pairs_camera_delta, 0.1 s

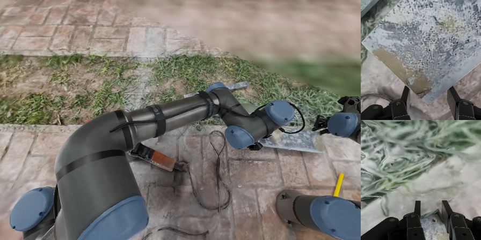R 670 52 725, 1 40 91, 86 47 -22, 28. L 284 103 709, -1 41 91, 63 71 -31, 49. Camera 744, -1 -41 -91

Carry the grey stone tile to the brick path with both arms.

R: position x=+22 y=+14 z=-5 rotation rx=-0.2 ry=-1.8 rz=-2.7 grip=-12 | L: position x=+31 y=+30 z=-15 rotation rx=-0.1 ry=-0.6 rz=-2.5 grip=-19
